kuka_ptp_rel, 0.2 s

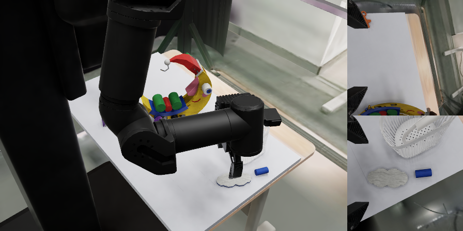R joints 14 -2 -25 -106 -84 85 -70, 222 -283 66, 5 3 -100, -45 -89 -5, 107. L joints 55 63 4 -138 58 27 29, 244 267 178, 56 -15 -82, -26 -97 0, 107. Camera -320 -720 898, 45 58 -68, 79 -61 0

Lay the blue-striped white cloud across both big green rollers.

R: PTP_REL {A1 -2.12, A2 0.64, A3 -0.46, A4 2.72, A5 -2.28, A6 -0.51, A7 -5.52}
R: GRIP(107.5)
L: GRIP(108.0)
